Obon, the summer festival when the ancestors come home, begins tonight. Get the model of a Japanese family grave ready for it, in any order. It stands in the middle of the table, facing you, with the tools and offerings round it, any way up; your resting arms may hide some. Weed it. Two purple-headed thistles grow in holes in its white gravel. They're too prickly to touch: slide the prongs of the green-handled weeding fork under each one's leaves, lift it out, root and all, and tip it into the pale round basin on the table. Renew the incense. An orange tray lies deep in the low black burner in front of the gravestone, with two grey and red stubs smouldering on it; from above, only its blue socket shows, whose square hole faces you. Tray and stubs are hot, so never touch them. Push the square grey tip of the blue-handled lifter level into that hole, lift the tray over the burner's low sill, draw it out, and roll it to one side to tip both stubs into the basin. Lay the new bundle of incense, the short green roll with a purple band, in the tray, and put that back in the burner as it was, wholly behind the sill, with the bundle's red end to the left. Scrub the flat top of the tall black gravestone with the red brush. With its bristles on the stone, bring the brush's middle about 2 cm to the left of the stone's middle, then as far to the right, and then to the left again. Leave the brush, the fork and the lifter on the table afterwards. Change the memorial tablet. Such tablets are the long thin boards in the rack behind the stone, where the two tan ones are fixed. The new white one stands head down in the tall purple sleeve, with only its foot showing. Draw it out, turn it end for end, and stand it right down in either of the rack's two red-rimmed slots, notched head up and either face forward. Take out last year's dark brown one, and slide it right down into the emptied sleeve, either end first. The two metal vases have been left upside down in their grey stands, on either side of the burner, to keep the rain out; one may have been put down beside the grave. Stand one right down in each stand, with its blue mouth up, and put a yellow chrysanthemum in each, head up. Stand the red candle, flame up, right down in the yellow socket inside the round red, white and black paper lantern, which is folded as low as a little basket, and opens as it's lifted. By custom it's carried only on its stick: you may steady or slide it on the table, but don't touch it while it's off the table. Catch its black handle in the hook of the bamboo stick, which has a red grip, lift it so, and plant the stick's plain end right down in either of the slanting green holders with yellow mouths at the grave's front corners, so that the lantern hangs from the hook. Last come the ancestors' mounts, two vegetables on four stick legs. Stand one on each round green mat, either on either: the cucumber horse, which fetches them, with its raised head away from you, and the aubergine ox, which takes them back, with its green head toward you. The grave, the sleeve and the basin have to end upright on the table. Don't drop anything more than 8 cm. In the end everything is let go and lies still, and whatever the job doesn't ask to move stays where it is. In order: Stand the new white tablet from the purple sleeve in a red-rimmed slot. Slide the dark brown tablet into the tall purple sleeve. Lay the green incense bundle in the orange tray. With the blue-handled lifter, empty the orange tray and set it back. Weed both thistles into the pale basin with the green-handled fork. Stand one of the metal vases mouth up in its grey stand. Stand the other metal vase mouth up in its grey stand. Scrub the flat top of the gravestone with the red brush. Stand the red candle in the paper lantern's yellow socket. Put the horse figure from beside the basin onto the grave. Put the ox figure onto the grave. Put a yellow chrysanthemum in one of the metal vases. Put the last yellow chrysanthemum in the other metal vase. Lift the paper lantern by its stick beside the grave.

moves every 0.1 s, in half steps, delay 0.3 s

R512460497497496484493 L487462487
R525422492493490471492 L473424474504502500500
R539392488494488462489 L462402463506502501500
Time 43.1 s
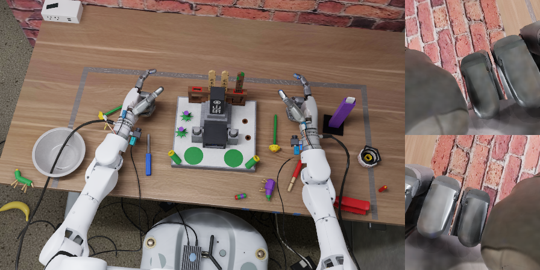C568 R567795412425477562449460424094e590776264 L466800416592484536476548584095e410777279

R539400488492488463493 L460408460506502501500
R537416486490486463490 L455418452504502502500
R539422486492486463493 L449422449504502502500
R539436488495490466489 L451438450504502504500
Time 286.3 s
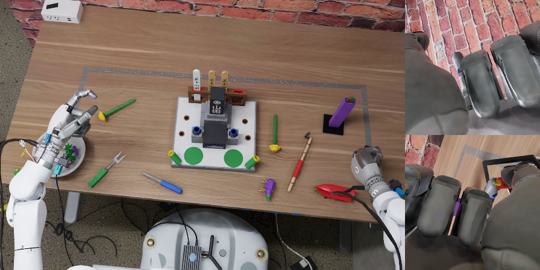C568 R637820365562549561569502428008e614753227 L427758378595483528480536591035e402774239

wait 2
R498500502504498500500
R498504504504498502500
R502510502504500504500
R502508502504500504500
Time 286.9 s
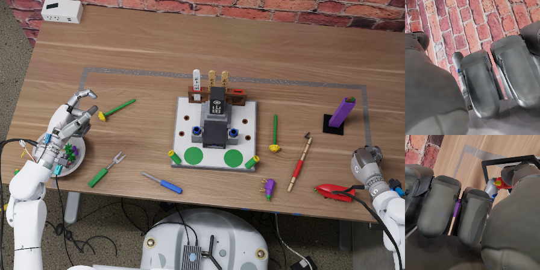C568 R637820366562548562570503428008e614753228 L427758378595483528480536591035e402774239

R502508502
R502508502
R502508504
R502508504
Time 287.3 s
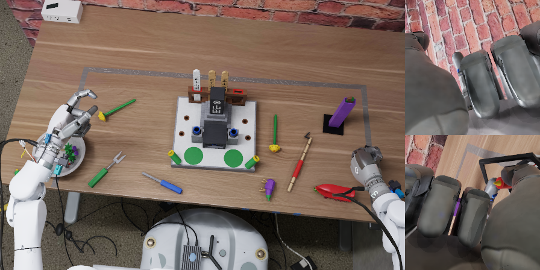C568 R637822366561548564570506429008e613755228 L427758378595483528480536591035e402774239

R502508504500500504500
R502506502498498504500
R502508500496500504500
R502510500494500505500
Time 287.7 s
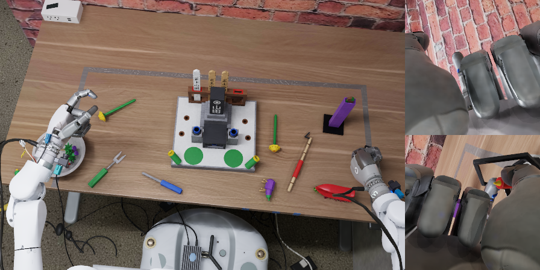C568 R638823366560548564570507429008e613755229 L427758378595483528480536591035e402774239

R502510500495500507500
R504504504494500505500
R504502504494500505500
R502500502496500504500
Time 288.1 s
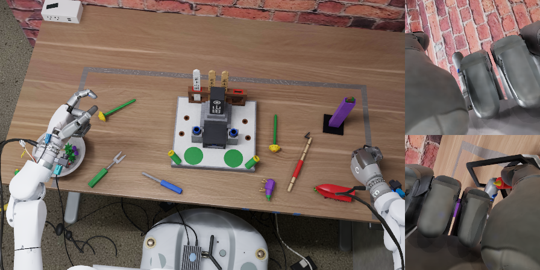C568 R638825366558552562570507429008e613755231 L427758378595483528480536591035e402774239

hold
hold
hold
hold
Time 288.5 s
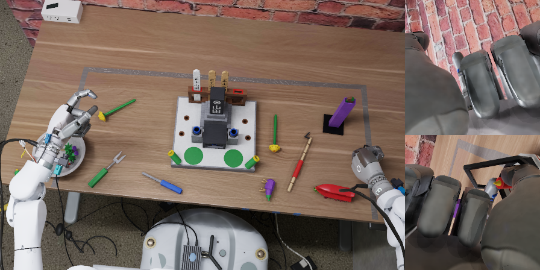C568 R638825367557555561570507429008e614755232 L427758378595483528480536591035e402774239

R502500502500500500515
R502500502500500500515
R502500500500500500508
hold
hold
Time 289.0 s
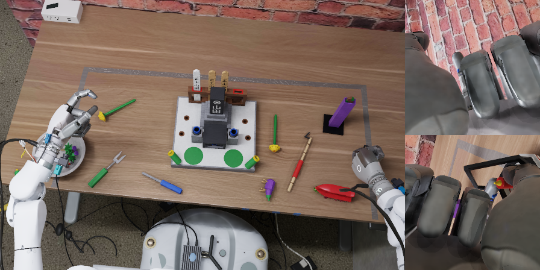C568 R639825367557555561570508429016e614754232 L427758378595483528480536591035e402774239

hold
R485502485
R473502474
R474502478
R478504480
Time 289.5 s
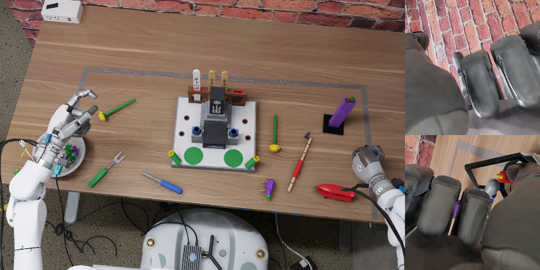C568 R637825365557555561570507429017e614754231 L427758378595483528480536591035e402774239

R480500482
R478500482
R483500486
R485500489
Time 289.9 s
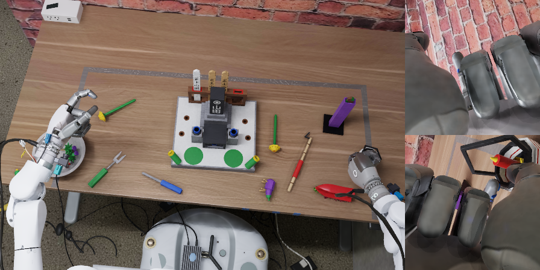C568 R633825362557555561570507429017e613753227 L427758378595483528480536591035e402774239

R487500489
R487498489
R487498489
R489498493
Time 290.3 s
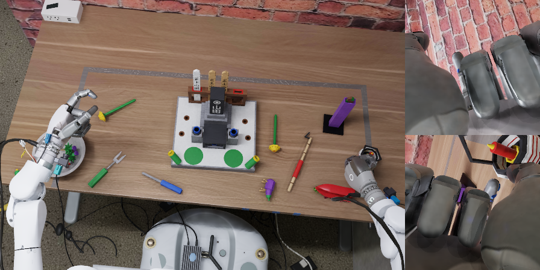C568 R631826359557555561570507429017e613753224 L427758378595483528480536591035e402774239

R494500499
hold
hold
hold
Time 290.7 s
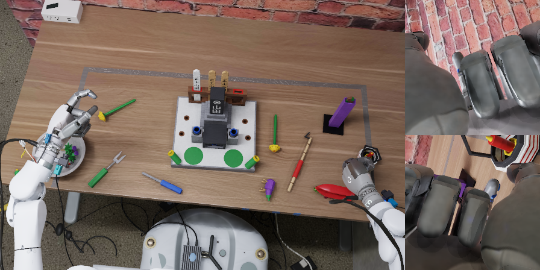C568 R630826358557555561570507429017e613752223 L427758378595483528480536591035e401774239

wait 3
R492470501496504516500 L489502495501492514500
R486444501493506533500 L479502492503486528500
R489422507493506535500 L473500487505484536500
R490426505491506535500 L472500485506484538500
R488430505491506535500 L470502483505486536500
R489432507493508535500 L470504483505488536500
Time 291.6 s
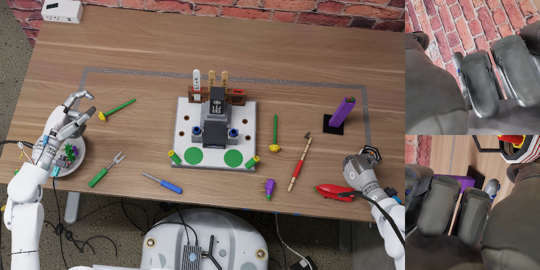C568 R627818358547568556564517426017e615750223 L424758377594497535468530590035e400772235

R491434507493508535500 L466506483508488537500
R491436507491508535500 L466506483508490539500
R491438509491508535500 L462510481508492537500
R489440509493508535500 L462510481508494537500
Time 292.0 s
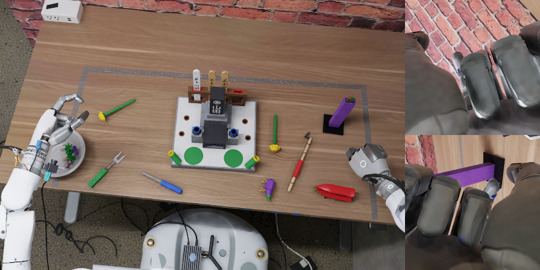C568 R622804359527583549553530420017e617746226 L417760373587522545452513587035e397767229

R487444507493508537500 L458514482508496537500
R487448507491508537500 L456516482508498539500
R487452507491508535500 L452520480508500539500
R485454507491508535500 L450522481508500537500
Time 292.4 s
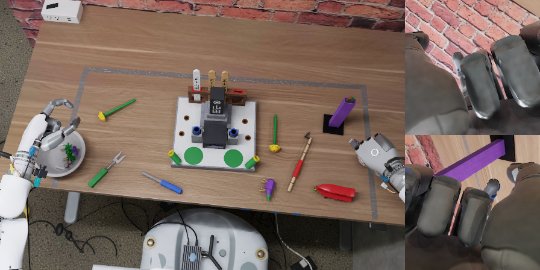C568 R618792360505590543539538416017e619743230 L410762370576541550448494585035e395763225

R482458506491506537500 L448524481508502537500
R482462506491506537500 L448526479506504538500
R482466506489508535500 L446528479506506538500
R480468504489508535500 L446530479506508538500
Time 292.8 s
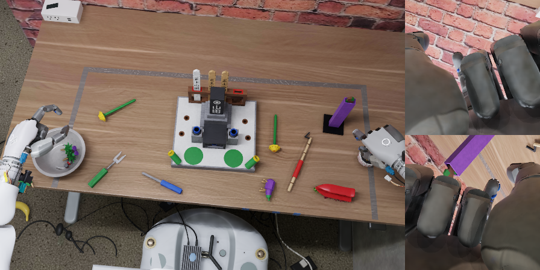C568 R614782362482591538524541412017e621741234 L401767366564558551454476585035e393760223

R480468506491508537500 L444532479504510538500
R480472504489508537500 L442534479501512536500
R478476504489508537500e497512506 L442538479501514536500
R478478504489506535500e494518503 L442540479499514536500
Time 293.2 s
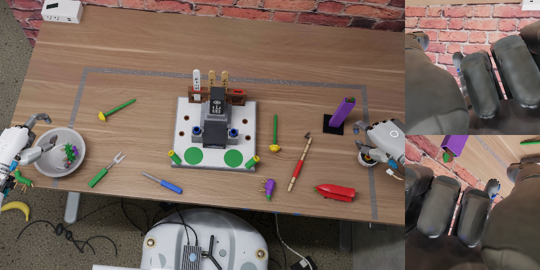C568 R610775363463586535510541409017e622739236 L393772362551570550466463587035e390757225

R476478506491508537500 L442542481497516534500
R479474508493508537500 L442542481495516533500
R484488502494504523500 L461524490498510518500
R484494500494504521500 L463526491496510516496
